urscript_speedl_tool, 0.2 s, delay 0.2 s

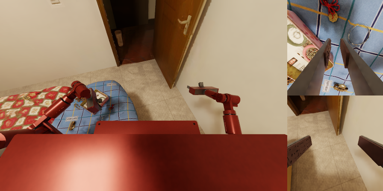R 408 671 494, 0 66 75, 100 0 0, 94. L -372 721 330, 2 100 0, 38 -1 -92, 18. Base. Camera 812, -2 85 53, 100 2 0

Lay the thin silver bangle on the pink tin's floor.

speedl(in_tool([0.000, 0.000, 0.000, 0.00, 0.00, 0.00]), a=5) # right
rq_move(0) # right
speedl(in_tool([-0.012, 0.037, 0.131, -0.04, 0.01, -0.05]), a=5) # left
rq_move(209) # left
set_base([0.000, 0.000, 0.00])
